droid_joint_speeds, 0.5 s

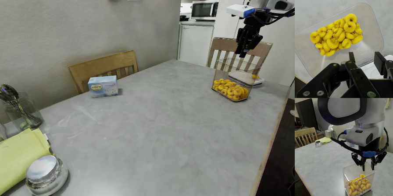R joints -7 18 -26 -117 17 139 92, 530 -323 185, 13 -2 -99, 67 -74 10, 38. Camera 371 419 365, 60 -59 -53, -71 -70 -3

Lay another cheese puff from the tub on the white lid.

[0.01, -0.01, 0.00, -0.01, 0.00, 0.01, 0.01, 0.57]
